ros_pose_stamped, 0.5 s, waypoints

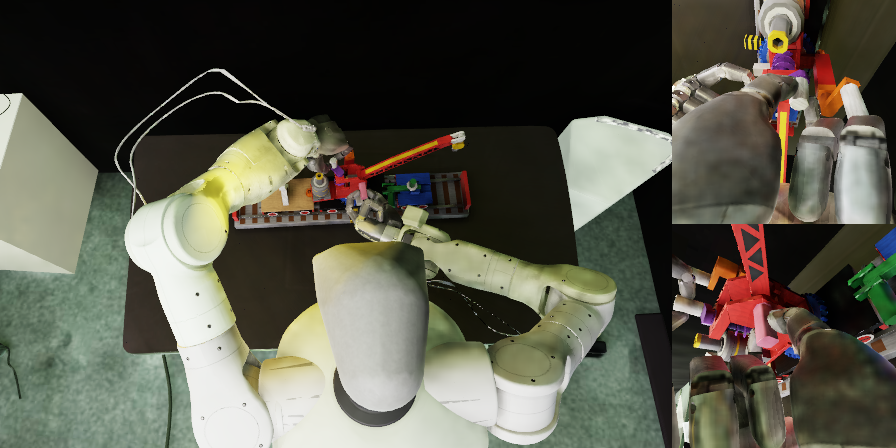R 465 -29 161, 98 13 -17, 10 -98 -17, 13, tips -29 -86 195, -26 -104 195, -15 -76 99, 4 -80 92, 22 -87 79. L 520 39 223, 0 0 -100, 73 -69 0, 15, tips -31 92 191, -30 114 191, -12 79 97, 5 80 91, 24 86 80. Camera 3 52 1301, 32 -1 -95, -7 -100 -1
right_pose: {position: {x: 0.4653, y: -0.0287, z: 0.1606}, orientation: {x: -0.763, y: 0.015, z: -0.639, w: 0.097}}
right_gripper: {position: 0.0128}
right_thumb: {thumb_x: -0.0286, thumb_y: -0.0862, thumb_z: 0.1949}
right_index: {index_x: -0.0256, index_y: -0.1038, index_z: 0.1954}
right_middle: {middle_x: -0.0155, middle_y: -0.0757, middle_z: 0.0994}
right_ring: {ring_x: 0.0037, ring_y: -0.0802, ring_z: 0.0921}
right_little: {little_x: 0.0221, little_y: -0.0871, little_z: 0.0791}
left_pose: {position: {x: 0.5197, y: 0.0392, z: 0.2227}, orientation: {x: -0.918, y: -0.395, z: -0.001, w: 0.001}}
left_gripper: {position: 0.0145}
left_thumb: {thumb_x: -0.0309, thumb_y: 0.0921, thumb_z: 0.1911}
left_index: {index_x: -0.0301, index_y: 0.1141, index_z: 0.1907}
left_middle: {middle_x: -0.0123, middle_y: 0.0792, middle_z: 0.0973}
left_ring: {ring_x: 0.0053, ring_y: 0.0803, ring_z: 0.0912}
left_little: {little_x: 0.0245, little_y: 0.0856, little_z: 0.0804}

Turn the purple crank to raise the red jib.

right_gripper: {position: 0.0016}
right_thumb: {thumb_x: -0.0289, thumb_y: -0.0853, thumb_z: 0.1954}
right_index: {index_x: -0.0256, index_y: -0.1036, index_z: 0.1953}
right_middle: {middle_x: -0.0154, middle_y: -0.0756, middle_z: 0.0995}
right_ring: {ring_x: 0.0038, ring_y: -0.0802, ring_z: 0.0922}
left_pose: {position: {x: 0.5139, y: 0.0441, z: 0.2227}, orientation: {x: -0.918, y: -0.396, z: 0.000, w: 0.001}}
left_gripper: {position: 0.0012}
left_thumb: {thumb_x: -0.0310, thumb_y: 0.0918, thumb_z: 0.1912}
left_middle: {middle_x: -0.0122, middle_y: 0.0791, middle_z: 0.0974}
